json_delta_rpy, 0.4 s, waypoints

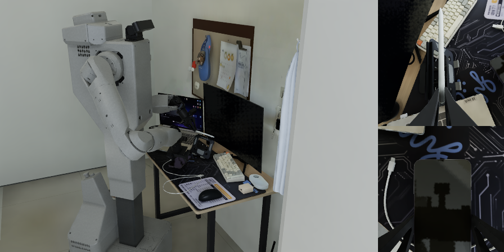R 292 106 61, 2 40 -92, 100 -5 0, 76. L 308 320 174, 68 -19 -71, -43 -89 -17, 8. Camera 968 -1589 936, -32 88 -34, 94 34 0

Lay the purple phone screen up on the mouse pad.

{"right": {"position": {"x": 3.4, "y": -0.9, "z": 4.5}, "rotation": {"roll": 0.3, "pitch": 0.1, "yaw": 0.0}, "grip": 0.70}, "left": {"position": {"x": 0.8, "y": -0.5, "z": 2.9}, "rotation": {"roll": 0.3, "pitch": -0.1, "yaw": 0.1}, "grip": 0.00}}
